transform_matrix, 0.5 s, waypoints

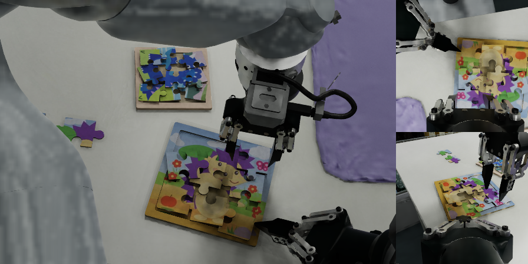R 376 -2 13, 49 65 -57, 80 -60 0, 0. L 466 2 28, -1 -5 -100, 23 97 -5, 48. Camera 6 195 851, 52 -13 -85, -7 -99 11
right matrix: 0.347 0.796 0.495 0.376 0.455 -0.605 0.654 -0.002 0.820 -0.002 -0.573 0.013; gripper: 0.000
left matrix: -0.973 0.232 -0.010 0.466 0.232 0.972 -0.045 0.002 -0.001 -0.046 -0.999 0.028; gripper: 0.048

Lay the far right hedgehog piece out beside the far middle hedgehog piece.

right matrix: 0.352 0.796 0.492 0.375 0.459 -0.605 0.651 -0.002 0.815 -0.003 -0.579 0.011
left matrix: -0.973 0.230 -0.009 0.466 0.230 0.972 -0.049 -0.002 -0.003 -0.050 -0.999 0.028; gripper: 0.047
